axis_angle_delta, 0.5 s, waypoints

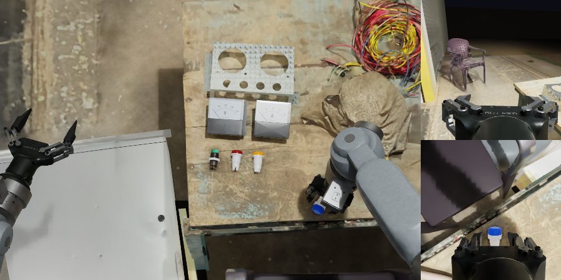R 440 -388 29, -11 5 -99, 41 91 0, 48. L 539 210 210, 95 -17 -26, -18 -98 1, 102. Camera 142 -161 1227, 34 3 -94, 10 -100 0

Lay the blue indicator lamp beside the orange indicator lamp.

right position: -0.3 0.0 -1.2; rotation: -0.70 -0.43 0.56 0.4; gripper: 0.0
